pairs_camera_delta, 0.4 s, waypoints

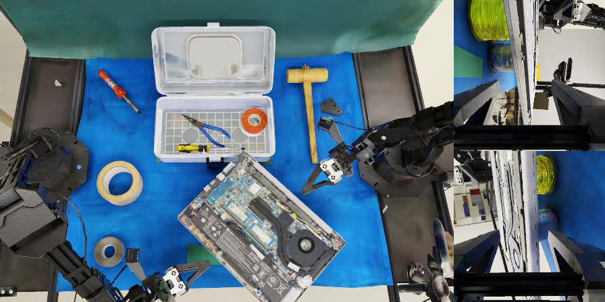R 194 94 907, -78 60 19, 29 8 95, 52. L -52 265 859, 85 -44 28, 11 -37 -92, 53. Camera 1001, 1 -33 -94

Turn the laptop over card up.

R: position x=+0 y=+5 z=+13 rotation rx=-6.0 ry=-6.1 rz=-9.1 grip=+1 | L: position x=+14 y=+8 z=+4 rotation rx=-0.8 ry=-5.3 rz=-12.5 grip=-1
